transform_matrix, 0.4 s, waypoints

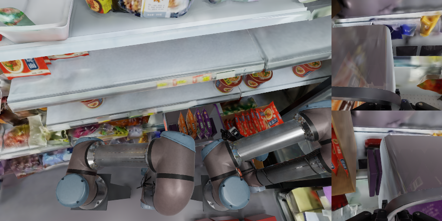R 380 -426 769, 64 38 -67, -33 92 21, 11. L 301 -76 765, 75 1 -66, -9 99 -8, 9. Camera -11 -29 1934, 41 -1 -91, 1 -100 2
right matrix: -0.696 -0.331 0.637 0.380 -0.085 0.919 0.384 -0.426 -0.713 0.213 -0.668 0.769; gripper: 0.011
left matrix: -0.653 -0.090 0.752 0.301 -0.123 0.992 0.012 -0.076 -0.747 -0.085 -0.659 0.765; gripper: 0.009

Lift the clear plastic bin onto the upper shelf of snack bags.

right matrix: -0.695 -0.332 0.638 0.486 -0.083 0.918 0.387 -0.402 -0.714 0.217 -0.666 0.770; gripper: 0.000
left matrix: -0.651 -0.090 0.754 0.407 -0.133 0.991 0.004 -0.057 -0.747 -0.098 -0.657 0.768; gripper: 0.000
